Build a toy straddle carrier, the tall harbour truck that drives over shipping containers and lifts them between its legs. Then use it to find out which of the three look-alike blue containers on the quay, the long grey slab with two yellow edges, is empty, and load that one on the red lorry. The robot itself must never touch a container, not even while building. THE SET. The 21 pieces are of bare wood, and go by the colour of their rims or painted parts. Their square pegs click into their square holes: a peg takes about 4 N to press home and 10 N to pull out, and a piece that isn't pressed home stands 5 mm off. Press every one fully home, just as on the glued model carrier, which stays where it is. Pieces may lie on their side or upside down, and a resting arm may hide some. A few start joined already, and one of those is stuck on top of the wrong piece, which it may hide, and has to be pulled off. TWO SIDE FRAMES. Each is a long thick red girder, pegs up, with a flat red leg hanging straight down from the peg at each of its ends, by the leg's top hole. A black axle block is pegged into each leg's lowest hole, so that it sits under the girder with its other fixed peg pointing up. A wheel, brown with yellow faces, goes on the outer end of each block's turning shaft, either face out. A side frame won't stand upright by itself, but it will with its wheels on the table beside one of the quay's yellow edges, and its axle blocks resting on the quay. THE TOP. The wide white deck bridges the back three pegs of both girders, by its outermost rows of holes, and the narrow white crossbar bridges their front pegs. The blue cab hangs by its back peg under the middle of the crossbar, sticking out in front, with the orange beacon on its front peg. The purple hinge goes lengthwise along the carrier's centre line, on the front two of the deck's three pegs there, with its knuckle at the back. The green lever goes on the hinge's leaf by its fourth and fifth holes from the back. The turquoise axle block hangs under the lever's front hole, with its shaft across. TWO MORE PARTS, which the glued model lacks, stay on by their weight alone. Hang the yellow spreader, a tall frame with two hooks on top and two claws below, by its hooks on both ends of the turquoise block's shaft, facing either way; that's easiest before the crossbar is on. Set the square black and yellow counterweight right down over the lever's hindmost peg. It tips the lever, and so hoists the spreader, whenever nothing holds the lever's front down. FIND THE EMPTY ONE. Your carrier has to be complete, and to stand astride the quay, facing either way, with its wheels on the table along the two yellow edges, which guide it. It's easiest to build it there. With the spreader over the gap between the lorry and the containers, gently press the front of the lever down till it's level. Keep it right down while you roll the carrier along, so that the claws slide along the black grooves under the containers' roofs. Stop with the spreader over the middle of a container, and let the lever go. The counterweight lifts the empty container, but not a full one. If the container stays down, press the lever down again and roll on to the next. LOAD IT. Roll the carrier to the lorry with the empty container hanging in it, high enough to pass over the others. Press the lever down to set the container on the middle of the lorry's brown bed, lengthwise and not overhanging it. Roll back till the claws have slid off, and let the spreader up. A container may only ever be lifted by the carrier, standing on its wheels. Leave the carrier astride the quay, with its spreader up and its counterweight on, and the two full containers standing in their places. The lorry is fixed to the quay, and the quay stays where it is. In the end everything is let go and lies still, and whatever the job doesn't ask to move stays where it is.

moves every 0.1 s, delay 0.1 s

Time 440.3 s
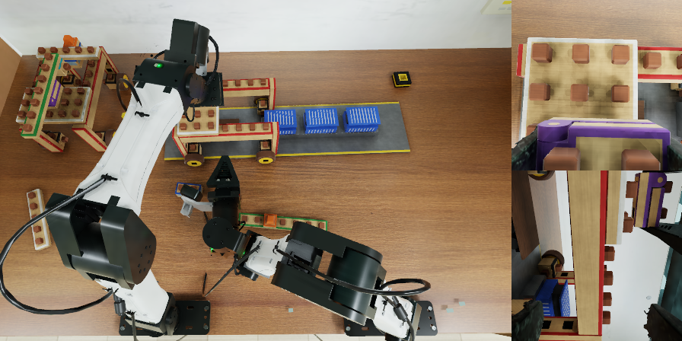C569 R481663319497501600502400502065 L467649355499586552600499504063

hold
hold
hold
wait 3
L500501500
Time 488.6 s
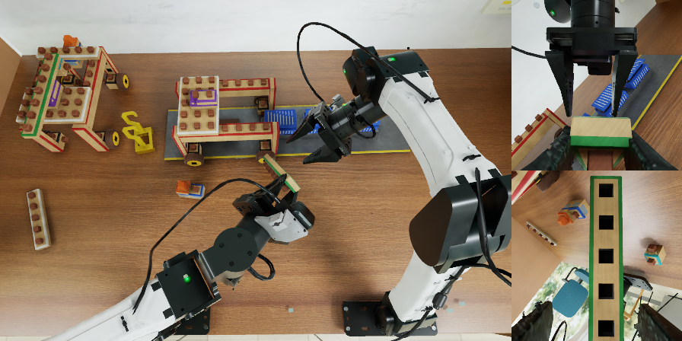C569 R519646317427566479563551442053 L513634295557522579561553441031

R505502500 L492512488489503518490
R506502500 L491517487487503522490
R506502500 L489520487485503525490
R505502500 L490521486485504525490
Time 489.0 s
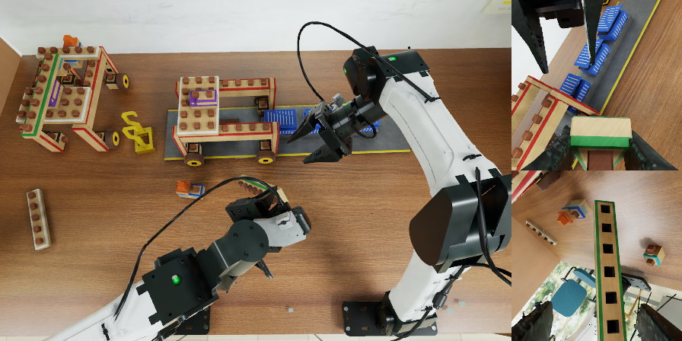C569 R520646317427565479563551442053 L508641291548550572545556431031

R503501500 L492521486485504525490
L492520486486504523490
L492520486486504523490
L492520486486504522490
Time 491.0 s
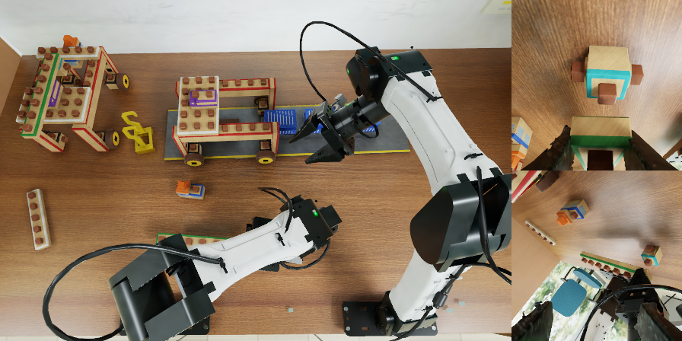C569 R521646317428565479563551442053 L492677272454589505492501400031

L493505495499501504490
L492504495499501504490
L492504495499501504490
L492504495499501504490
L492504495499501504490
L492504495499501504490
L494503496499501504490
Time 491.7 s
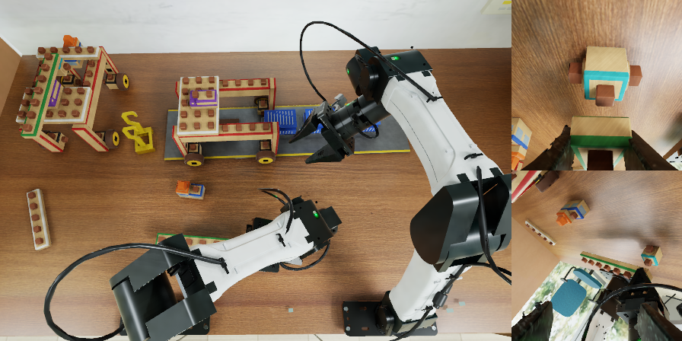C569 R521646317428566479563551442053 L491678271453588504491500400031

L496502498
L497501499
L497500500
L497500500
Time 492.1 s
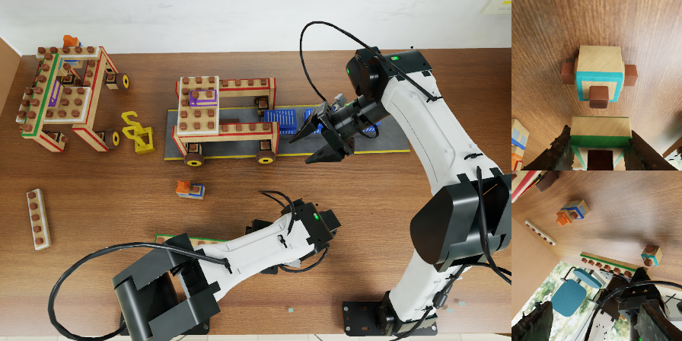C569 R521646317428566479563551442053 L491679271452588504491499400031

L498500501
hold
hold
hold
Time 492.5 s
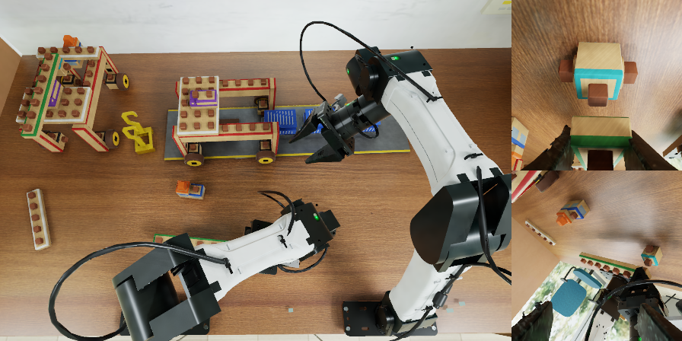C569 R521646317428566479563551442053 L490679271451587504491499400031

hold
L503501502500501498490
L506503504501501497490
L505504503
L503504502500501499490
L501504501
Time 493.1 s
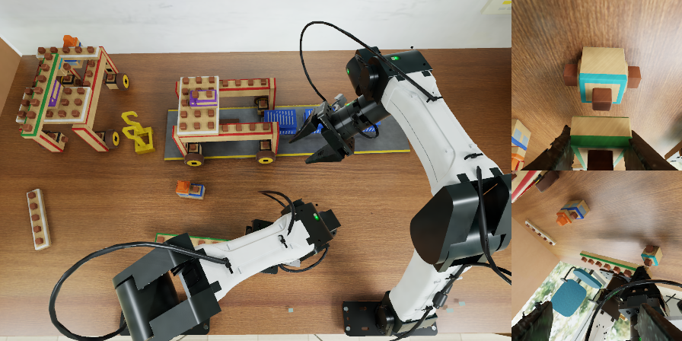C569 R521646317428566479563551442053 L491679271452588505491500400031

L501505501
L502505501499501500490
L502505501
L502505501
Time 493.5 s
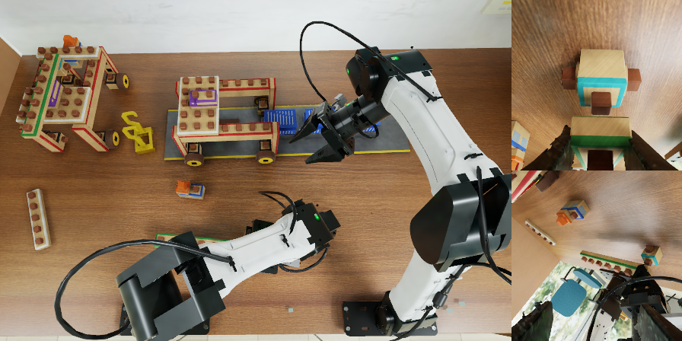C569 R521646317428566479563551442053 L490680271450587504490499400031

L502504501499501500490
L502504501
L502504501
L503503502
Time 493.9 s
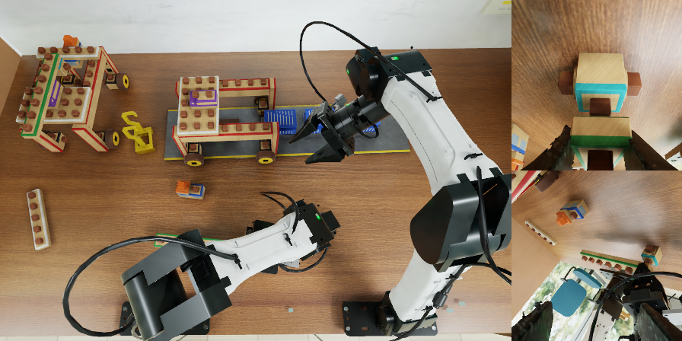C569 R521646317428566479563551442053 L490681271450586504490498401031

L503502502
L503503502
L503503502
L503504502500500499490
L502504501
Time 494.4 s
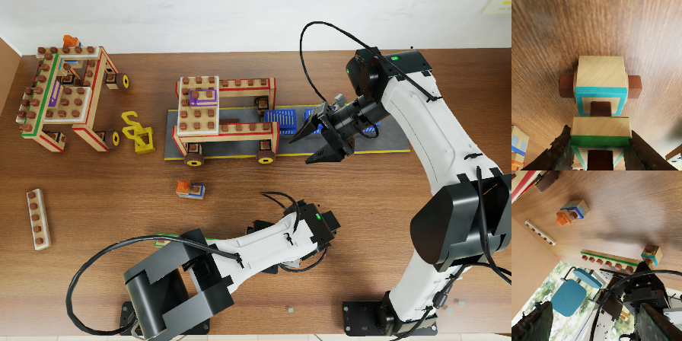C569 R521646317428566479563551442053 L490682271449586504490498401031

L503504501
L503503501
L503503502
L503503502
L503503501
L502502501
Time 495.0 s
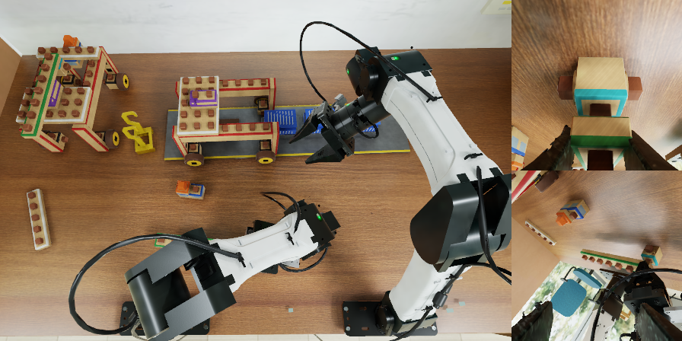C569 R521646317428566479563551442053 L490682271449586503490498401031

L501502501
hold
hold
hold
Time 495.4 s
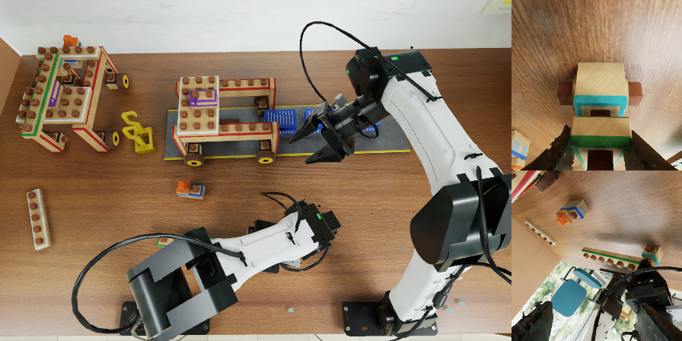C569 R521646317428566479563551442053 L491683271450587504490499401031

L501506499500499500490
L503512499500498499490
L503514497499498499490
L502513494497497499490
L502511494496497499490
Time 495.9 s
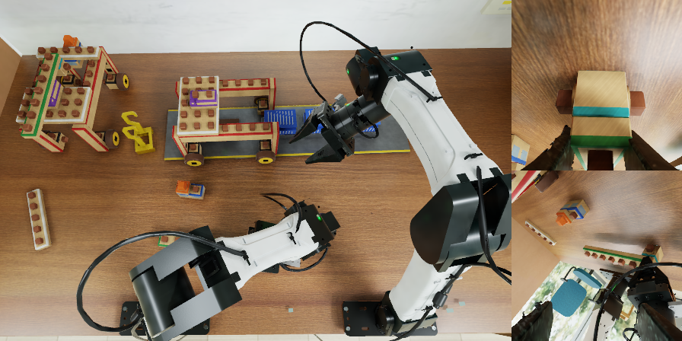C569 R521646317428566479563551442053 L491685272450587504490499401031

L502512493496497499490
L502512493496497499490
L502512493496497499490
L502511493496497499490
L502511493496497499490
L501508495498498499490
L501505497
L499502498499499500490
L498499499500499501490
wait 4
L504484502501500497490
L509467505502501495490
L523466506501504492490
L540471509501508486490
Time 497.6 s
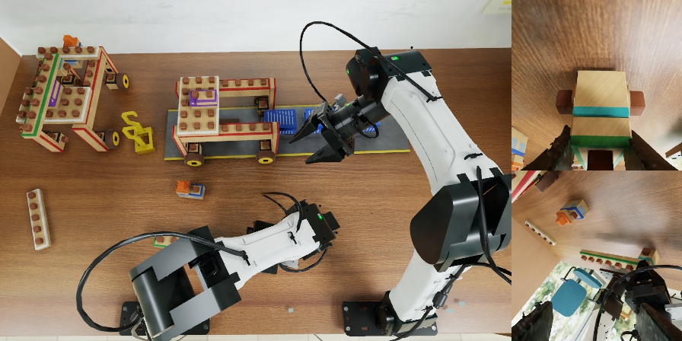C569 R521646317428566478563551442053 L491682271448585503489497401031

L542483508499509485490
L540491504498510486490
L530503500497508490490
L522512497496506493490
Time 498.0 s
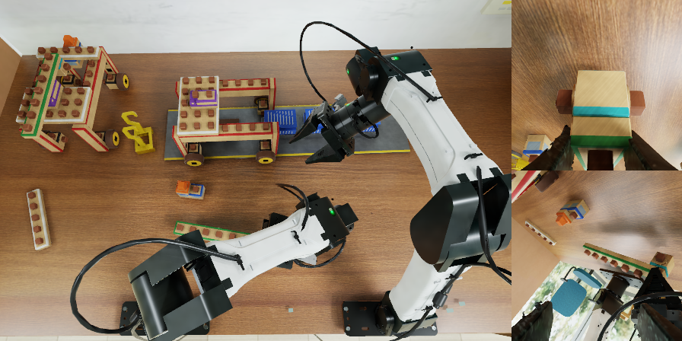C569 R521646317428566478563551442053 L502678275461592508480500402031

L513517496496504496490
L508518496497502498490
L502514495
L501510495
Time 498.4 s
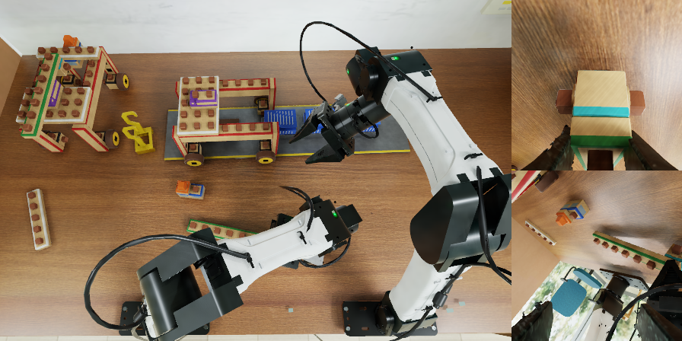C569 R521646317428566478563551442053 L505683275464593507477499403031

L502504496
L503502496
L503502496
L503502497
L503502497
L503502496
L502502497
L502501497
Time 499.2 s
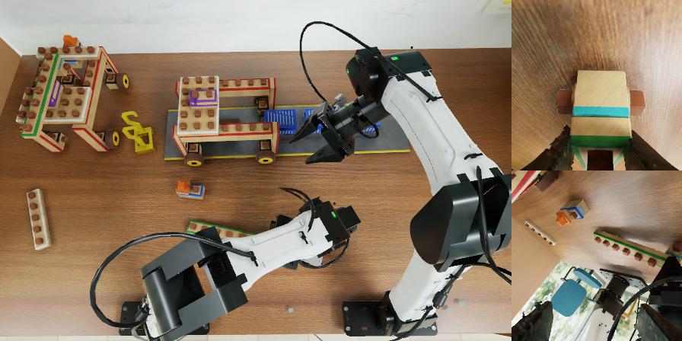C569 R521646317428566478563551442053 L505684274463593507477498403031

L501501497
L501501498
L501501498
L501501498
L501501498
L501501498
L501501498
L501501498
L501501498
L501501498
L499499499499500500508
L498496499500500501500
L499497500500500500540
L499497500500500500540
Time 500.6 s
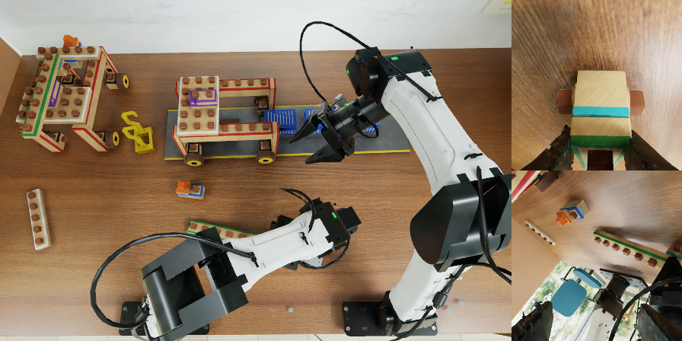C569 R521646317428566478563551442053 L505685274463593507476498403041

L498496503502500501527
L497494507504500501508
L497494508504500501500
L496493509504500501500
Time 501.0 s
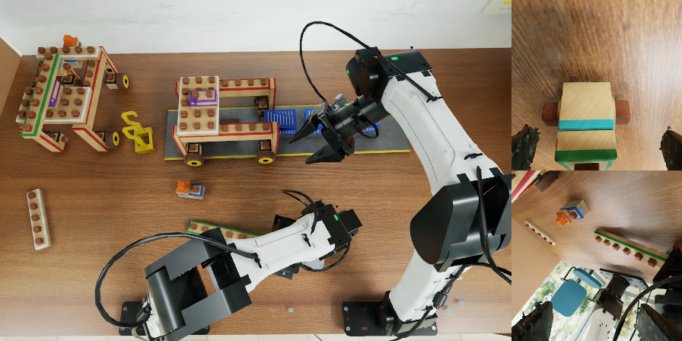C569 R521646317428566478563551442053 L506686272464593504476495403077

L497493509504500501500
L498494508504500500500
L508480507504500498500
L517466506504499497500
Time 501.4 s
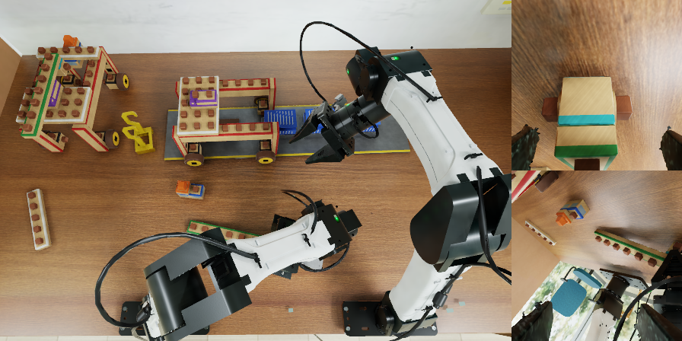C569 R521646317428566478563551442053 L505685272462592505476495403077

L517457503508493491500
L510458499512486487500
L497466496515477483500
L493473499517471480500
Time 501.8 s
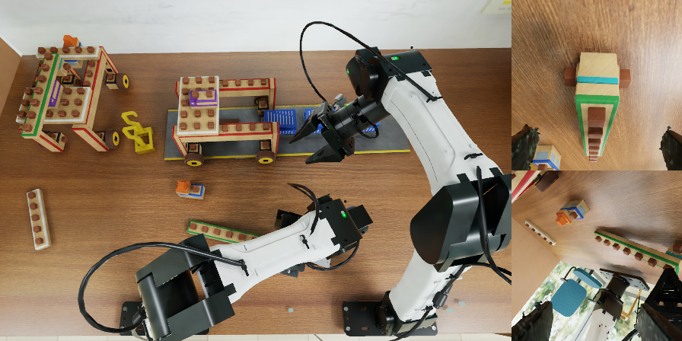C569 R521646317428566478563551442053 L508674273467594508482502402077

L485486499516466480460
L482494498514464481460
L480496497513464480470
L479496499512463479488
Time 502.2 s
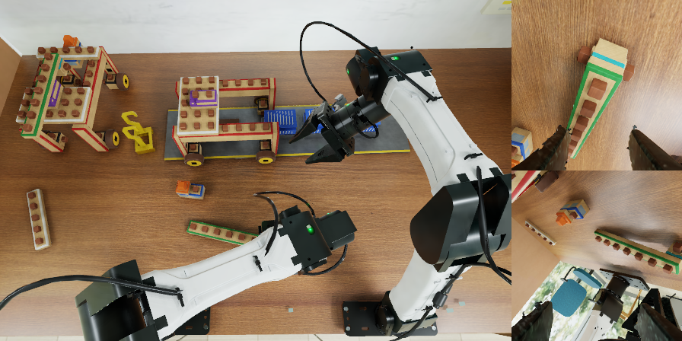C569 R521646317428566478563551442053 L503670271485597518516520403032

L479495500510463478494
L479497500509463478500
L479498500508463478500
L479498500507463477500
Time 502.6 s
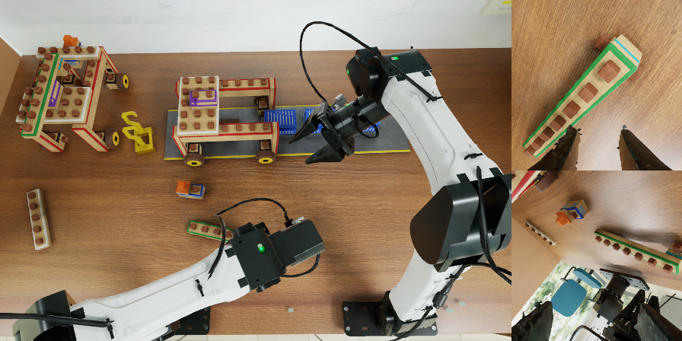C569 R521646317428566478563551442053 L498669270499597525547522415026

L479498501505462476500
L479498501504463476500
L481500501503465477500
L482501501502467477500
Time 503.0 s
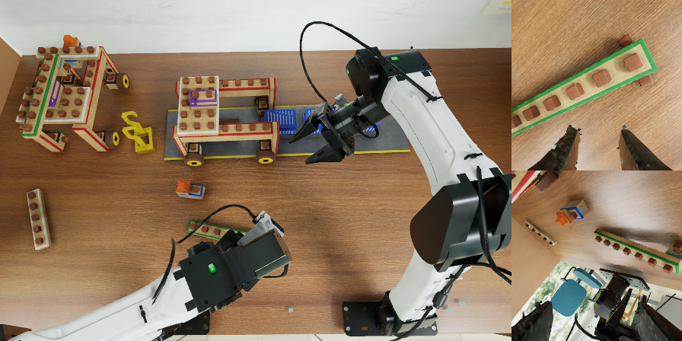C569 R521646317428566478563551442053 L492668269515593534579509440026

L484502502501470479500
L486503503501472480500
L489506504500475482500
L490509505499478484500
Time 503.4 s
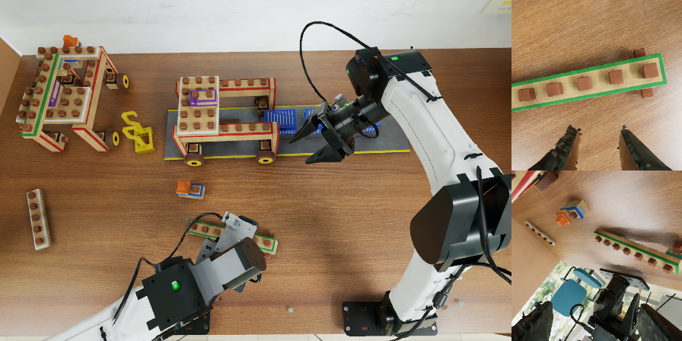C569 R521646317428566478563551442053 L488669269525588540592492462026

L495517508498484490500
L499524510498489495500
L500521506497494499500
L498514501497497501500
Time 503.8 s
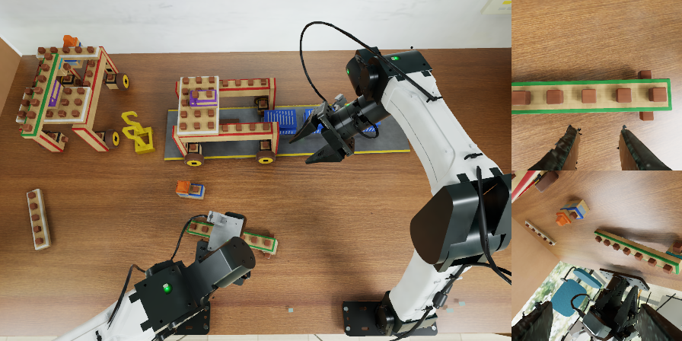C569 R521646317428566478563551442053 L488672272527585545595484473026

L498507500498498499500
L499504500499498498500
L499504500
L500503500
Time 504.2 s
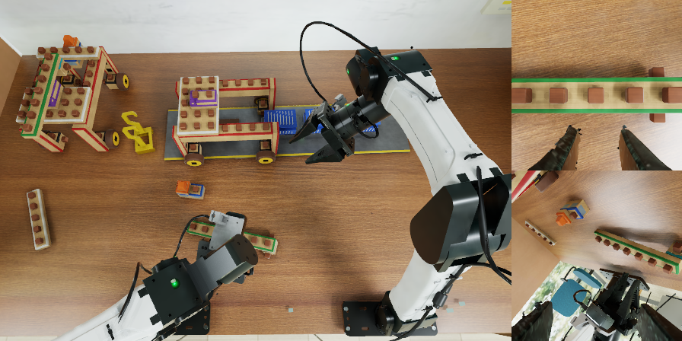C569 R521646317428566478563551442053 L488675272525587543595485474026

L500502500
hold
hold
hold
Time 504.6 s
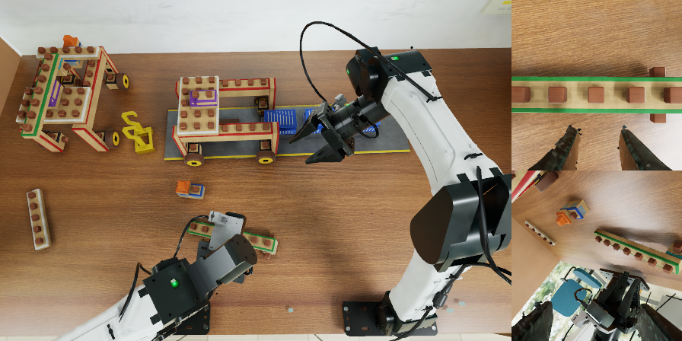C569 R521646317428566478563551442053 L488675272526587543596484475026

L498503502500499501500
L497506504500499502500
L497507505
L498506505500499502500
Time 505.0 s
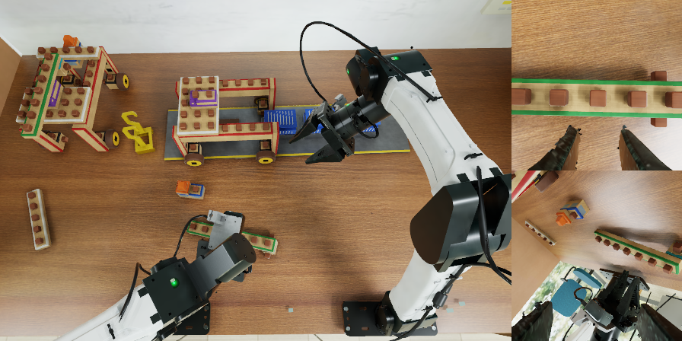C569 R521646317428566478563551442053 L487676273526586544596483477026

L499507504
L500509504
L501512504499501503500
L502515505499502503500
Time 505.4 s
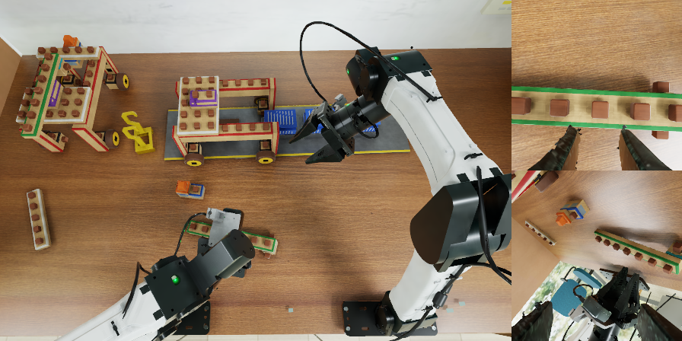C569 R521646317428566478563551442053 L488677275526585545596482480026

L503515506500503503500
L502515506500503503500
L503511505500503502500
L503510505500503502500
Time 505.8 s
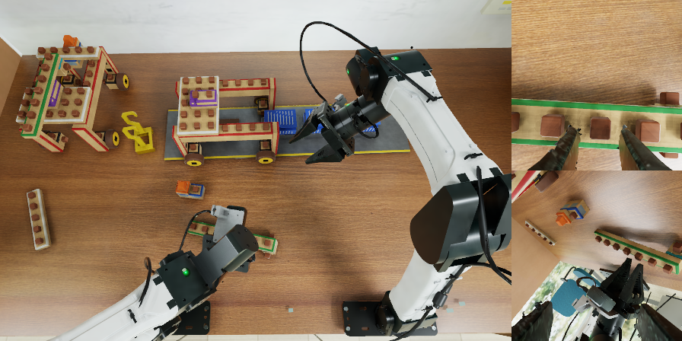C569 R521646317428566478563551442053 L489681278526586545596482480026

L502507502500503503500
L500505500500503503500
L499503499500503503500
L500503499500503503500
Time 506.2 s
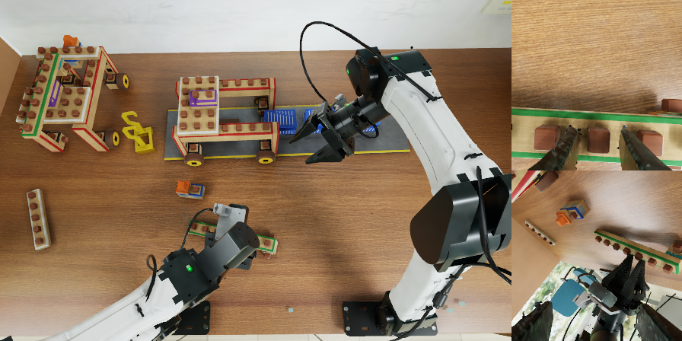C569 R521646317428566478563551442053 L490683279526585545596482480026

L500503499500503503500
L500502499500503503500
L500502500500502502500
hold
L500500500500501501474
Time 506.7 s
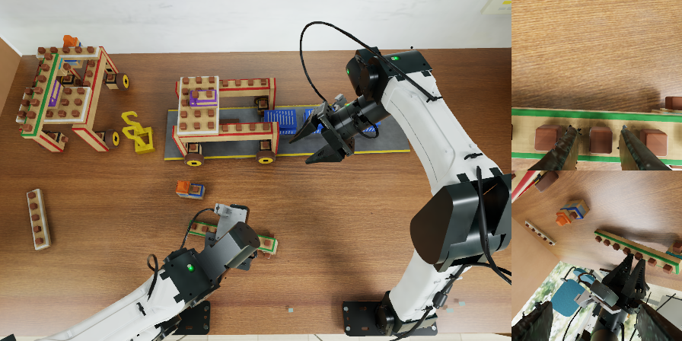C569 R521646317428566478563551442053 L489684279525586544596484478026

L501499500500501500474
L500499500500500500488
L500499500500500500488
L500499500500500500488
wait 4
L502479505502500498490
L504459509504499497490
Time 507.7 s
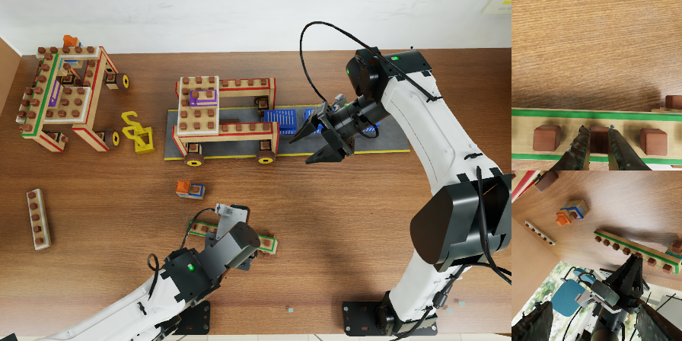C569 R521646317428566478563551442053 L489683278524587544596484478012

L503448523505497498490
L503444539506495498490
L496450546506495501490
L493457546504497503490
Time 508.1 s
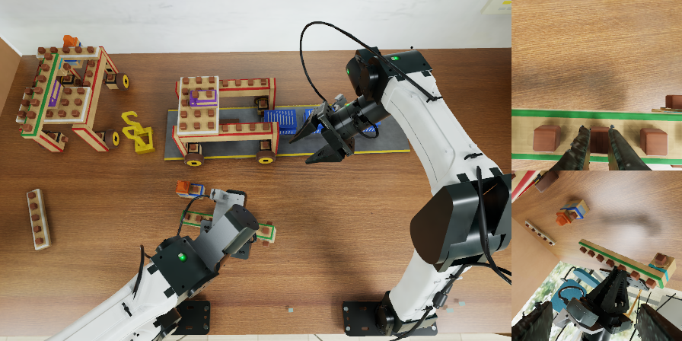C569 R521646317428566478563551442053 L488670285521586546597486482012

L492456549505499504490
L492453553505500504490
L491451558505500504490
L489451561505500505490
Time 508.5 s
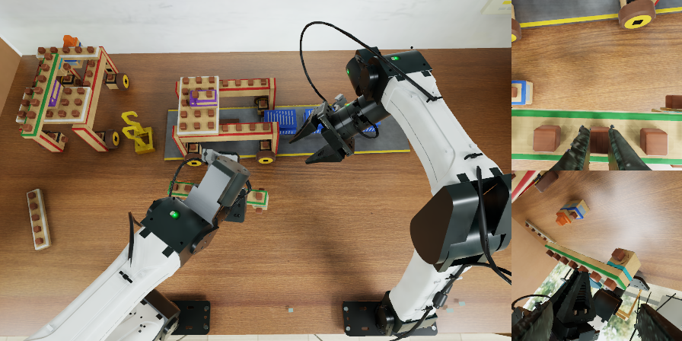C569 R521646317428566478563551442053 L484657301513586549599492488012

L489454561504499504490
L490458559504499503490
L490463556504498502490
L490466554503497501490
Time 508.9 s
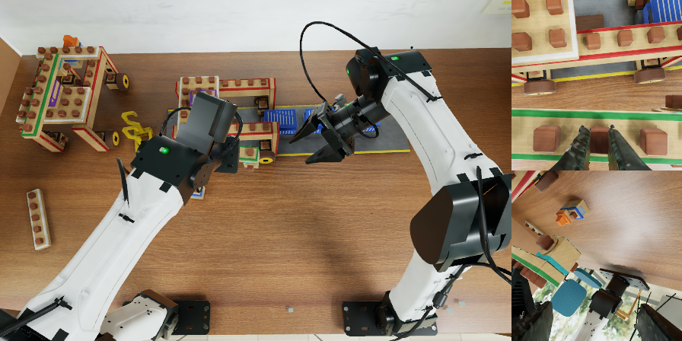C569 R521646317428566478563551442053 L479644321507586551600497491012

L489468553503495500490
L489469555503494499490
L489473552503494499490
L490476550503494499490
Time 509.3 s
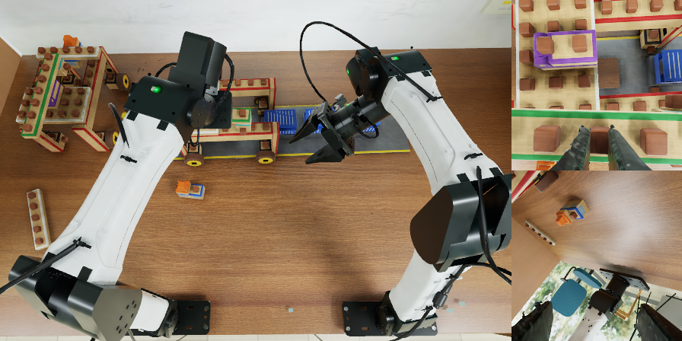C569 R521646317428566478563551442053 L475635338502586551600499497012

L491484544502495499490
L491490541503495499490
L493502525502497499490
L495511511
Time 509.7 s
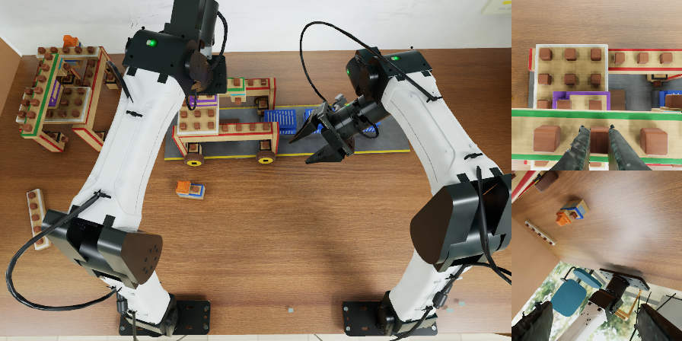C569 R521646317428566478563551442053 L472632352499586551600500503012

L498513505
L499516501498499500490
L499504501
L499498502
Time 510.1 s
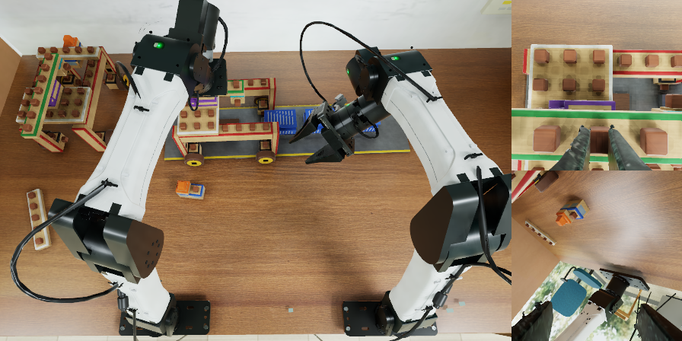C569 R521646317428566478563551442053 L472637353498586550600500503012

L499498502
L499498502
L499498502
L499498502
L499498502
L499498502
L499498502
L499498502
L500498501
L500499501
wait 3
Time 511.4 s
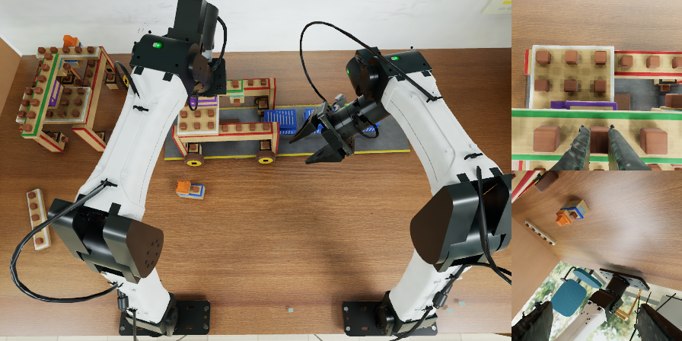C569 R521646317428566478563551442053 L471637353498586551600500504012

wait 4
L500500502
L500501503501500500490
L500502504
L501504502
L500506500
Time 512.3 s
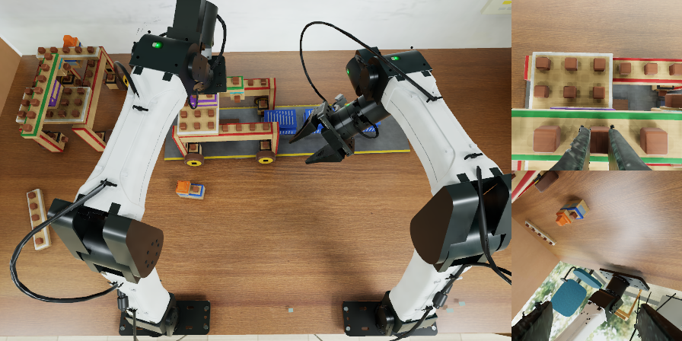C569 R521646317428566478563551442053 L472636355499585553600499504012

L500507499498500501490
L500508498
L500507498
L500508498
L500507498
L500507498
L499507499
L499507499
L500507499
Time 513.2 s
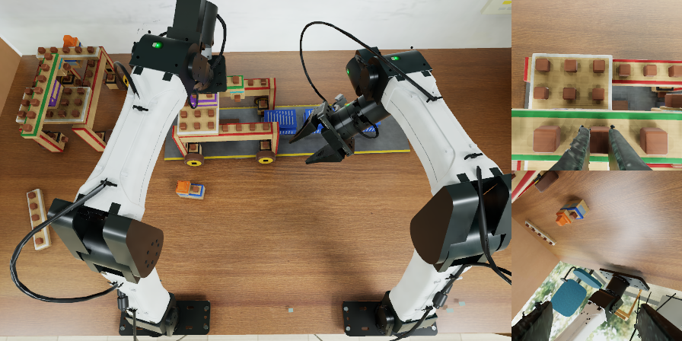C569 R521646317428566478563551442053 L472636355499585553600499504013

L500505499
L500503499
hold
hold
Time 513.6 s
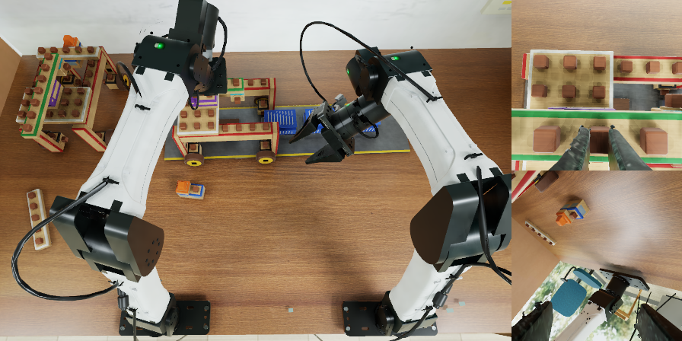C569 R521646317428566478563551442053 L472638355498586551600499504013

hold
hold
L499500499499501501490
L499501498
L500502499499501501490
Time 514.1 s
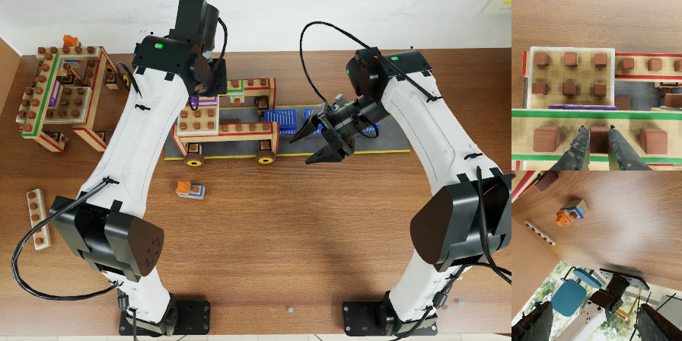C569 R521646317428566478563551442053 L471638354498586551600500504013

L500502501
L500503501499501501490
L500505500
L500504501
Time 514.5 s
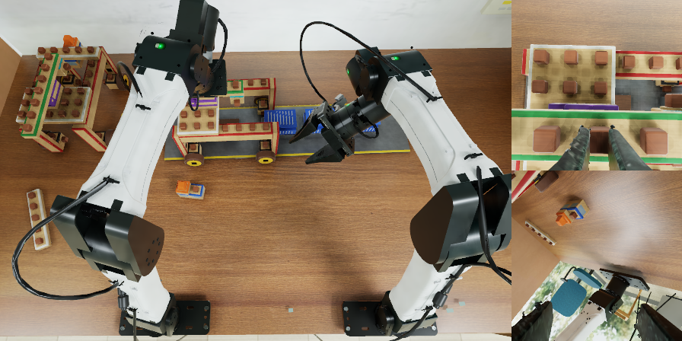C569 R521646317428566478563551442053 L471639354498587550600500504013

L500503501499501501490
L500502502
L500502502
L500501501
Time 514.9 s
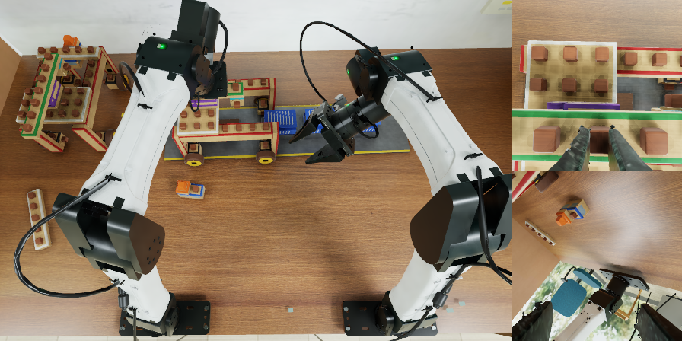C569 R521646317428566478563551442053 L471640354498587548600500504013

L500500501499501501490
L500501501
L500501502
L501502502
L501503502
L500504502
L500505502498501501490
L500507502
L500507502
L500507502
L500507502
L500507502
L501507502
L500507502
L500507502
L500507502
L501507502
